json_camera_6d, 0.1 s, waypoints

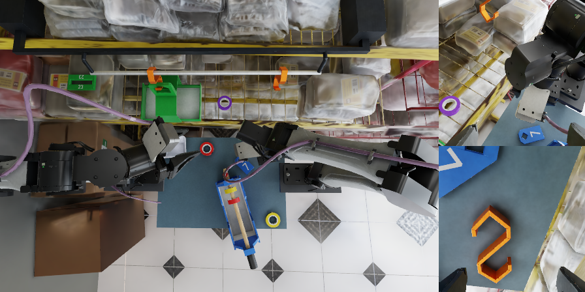R 145 5 753, 1 6 100, -24 -97 6, 57. L -69 -7 486, 84 -31 45, 47 83 -30, 55. Camera 775, -2 -13 -99
{"right": {"position": [0.145, 0.005, 0.753], "rotation": [-0.971, 0.238, -0.006, -0.238, -0.970, 0.057], "gripper": 0.057}, "left": {"position": [-0.069, -0.007, 0.486], "rotation": [0.282, -0.467, -0.838, 0.471, 0.828, -0.303], "gripper": 0.055}}

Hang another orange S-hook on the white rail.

{"right": {"position": [0.152, 0.019, 0.758], "rotation": [-0.966, 0.259, -0.013, -0.258, -0.958, 0.124], "gripper": 0.058}, "left": {"position": [-0.069, -0.007, 0.486], "rotation": [0.282, -0.464, -0.840, 0.467, 0.831, -0.302], "gripper": 0.056}}
